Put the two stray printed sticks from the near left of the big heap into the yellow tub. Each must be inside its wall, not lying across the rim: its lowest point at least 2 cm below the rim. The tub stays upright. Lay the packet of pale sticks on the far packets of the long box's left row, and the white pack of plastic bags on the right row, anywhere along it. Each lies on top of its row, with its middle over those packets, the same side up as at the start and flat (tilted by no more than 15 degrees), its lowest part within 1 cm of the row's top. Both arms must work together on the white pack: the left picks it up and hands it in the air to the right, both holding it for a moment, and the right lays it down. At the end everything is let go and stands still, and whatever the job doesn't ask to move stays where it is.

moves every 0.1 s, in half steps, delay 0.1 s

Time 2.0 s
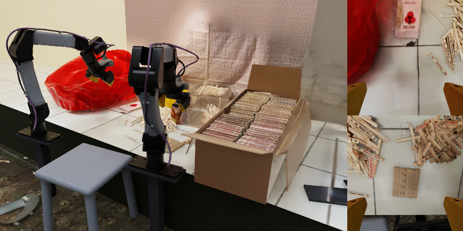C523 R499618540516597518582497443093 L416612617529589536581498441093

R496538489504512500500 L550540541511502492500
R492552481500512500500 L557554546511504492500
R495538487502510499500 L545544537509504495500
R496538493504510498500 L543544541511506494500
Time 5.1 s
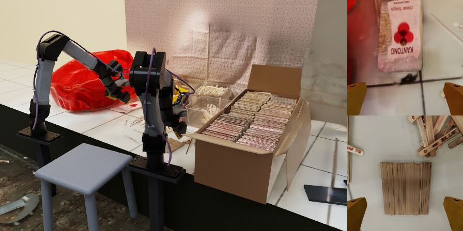C523 R497643536516597516577498436093 L431640634535585541576500436093

L511494508
L511494508
L511494508
L511494508
L511494508
L511494508
L511492508
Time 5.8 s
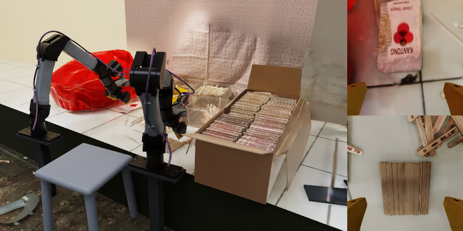C523 R497644536516597515576497435093 L431640634535585540576500435093

L508490507
L507490505
L505494504
L505494504
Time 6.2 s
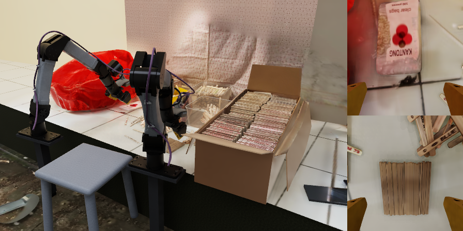C523 R497644536516597515576497435093 L432640635536584540575500434093

L505494504
R498516496 L504508516501498497500
R497532495 L505524529
R497538495 L506536536501496497500
R499530503 L505536534504496498500
R501518511506502499500 L507524526503496496500
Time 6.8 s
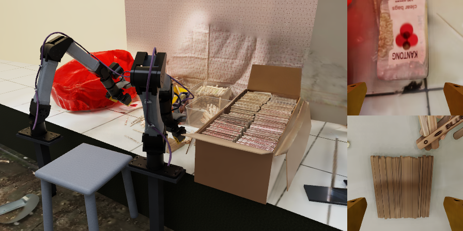C523 R496650533516598512576496436093 L432646639534585540577499436093

R502514512506502499500 L511512519504498495500
R501514511 L509508516504498495500
R502508508 L508502511504500495500
R502508508 L507506508
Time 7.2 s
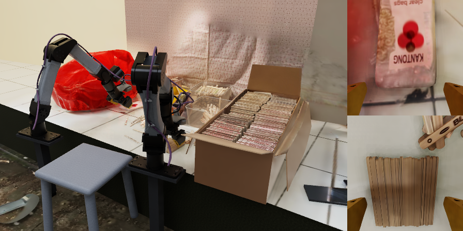C523 R496652534516598513576496435093 L432649640534585541577499436093

R502508508 L504510507
R501510506 L502512504
R503512505 L498512501
R501514506 L497508499
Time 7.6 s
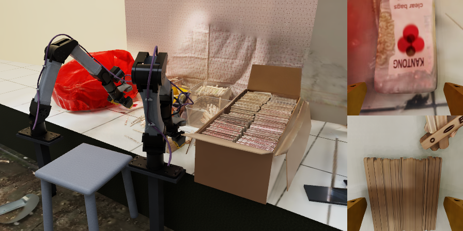C523 R496654534516598514576497435093 L433650641535584542577499436093

R501510506 L499508498
R501506506 L496508497
R502500508 L496508497
R501498506 L496508497
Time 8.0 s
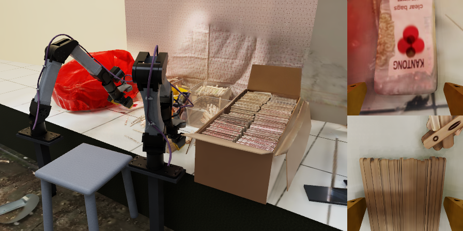C523 R496655534516598514576497435093 L433650642536583542577499436093

L496508497
L495508496
L495508496
L495508496
L495508496
L495508496
L495508496
L495508496
L495508496
L495510496
L494510494
L494510494
L494510494
L494508494
L494508494
L495508496
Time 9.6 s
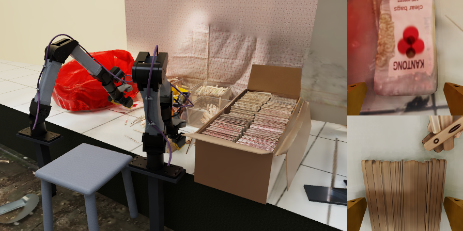C523 R497655535516598515576497435093 L433650642536583542577499436093

L496506497
L498506496
L498504496
L498504496
L498504496
L498504496
R500500500500500500460 L498510496
R500500500500500500460 L496518497
R501470502504498498460 L498520496
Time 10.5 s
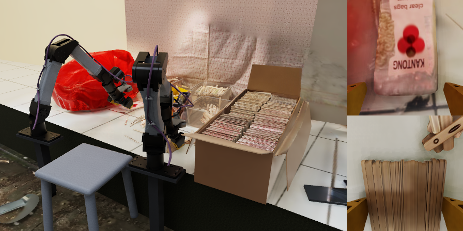C523 R497655535516598515576497435084 L433650642536583542577499436093

R501440502505496497460 L498520496
R502410504507494496460 L499516498
R503424501503494496490 L500510500
R504428491496494497490 L500510500
